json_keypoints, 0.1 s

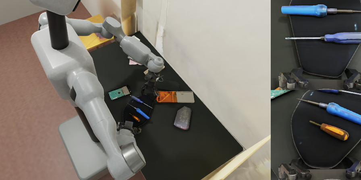R 186 -261 8, 36 43 -83, 75 -66 -2, 89. L 390 -144 17, -28 -21 -94, -41 91 -9, 89. Camera -59 -719 1286, 27 45 -85, 86 -52 0
{"right": {"points": [143.0, -312.7, 107.4, 145.1, -224.7, 9.2, 227.4, -296.8, 7.3]}, "left": {"points": [423.6, -118.5, 129.2, 367.9, -94.5, 12.1, 412.3, -194.0, 21.6]}}

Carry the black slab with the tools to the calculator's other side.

{"right": {"points": [152.0, -308.7, 120.3, 161.4, -223.3, 23.3, 235.0, -287.9, 23.0]}, "left": {"points": [417.5, -122.4, 137.4, 362.8, -104.3, 21.3, 401.8, -193.7, 30.3]}}
